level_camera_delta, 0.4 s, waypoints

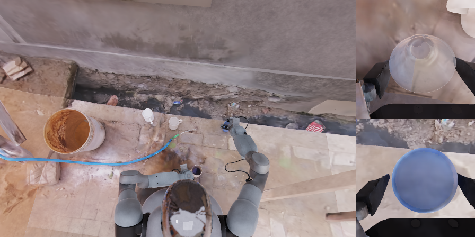R 406 1493 594, 2 85 52, 100 0 -3, 92. L 46 1559 153, 0 100 0, 99 0 15, 83. Camera 1609, 0 92 40, 100 0 0

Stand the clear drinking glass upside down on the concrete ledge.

R499486493500500500501 L499484499500500500451
